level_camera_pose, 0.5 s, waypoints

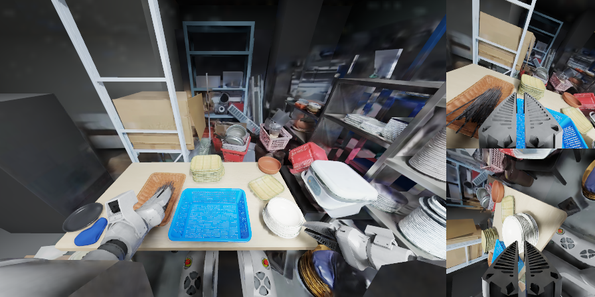R 335 532 241, -38 66 64, 33 75 -58, 15. L -234 423 327, 0 38 92, 94 -32 13, 18. Base. Camera 683, 0 55 84, 100 0 0
R584633310462566564533575442015 L442606332500538592594468513018 B500500500

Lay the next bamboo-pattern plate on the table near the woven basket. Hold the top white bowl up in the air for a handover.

R584634310462566564533575442015
